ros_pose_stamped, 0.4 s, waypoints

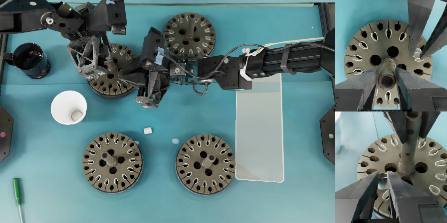R 140 103 73, 13 89 -44, 99 -16 -3, 8. L 176 132 112, 7 -40 -91, -99 -15 -1, 16. Camera -157 6 797, 28 -1 -96, 0 -100 1
right_pose: {position: {x: 0.1397, y: 0.1033, z: 0.0731}, orientation: {x: -0.651, y: -0.543, z: -0.394, w: 0.355}}
right_gripper: {position: 0.0077}
left_pose: {position: {x: 0.1758, y: 0.1317, z: 0.1122}, orientation: {x: 0.742, y: -0.636, z: 0.160, w: 0.134}}
left_gripper: {position: 0.0157}

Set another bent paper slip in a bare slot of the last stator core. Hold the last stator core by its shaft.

right_pose: {position: {x: 0.1292, y: 0.1312, z: 0.0843}, orientation: {x: -0.603, y: -0.551, z: -0.424, w: 0.391}}
right_gripper: {position: 0.0000}
left_gripper: {position: 0.0000}
